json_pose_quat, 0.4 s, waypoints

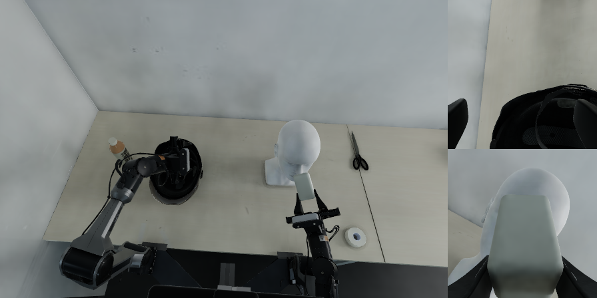R 199 -274 275, 99 9 -4, 10 -87 48, 50. L 322 144 269, 58 -50 -65, -76 -4 -65, 88. Camera -85 -1 1012, 52 2 -86, 6 -100 2
{"right": {"position": [0.199, -0.274, 0.275], "rotation": [0.142, 0.690, 0.212, 0.677], "gripper": 0.050}, "left": {"position": [0.322, 0.144, 0.269], "rotation": [0.063, -0.591, 0.689, -0.415], "gripper": 0.088}}

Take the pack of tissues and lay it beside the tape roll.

{"right": {"position": [0.205, -0.343, 0.263], "rotation": [0.194, 0.706, 0.037, 0.680], "gripper": 0.007}, "left": {"position": [0.327, 0.157, 0.274], "rotation": [0.068, -0.604, 0.674, -0.419], "gripper": 0.089}}
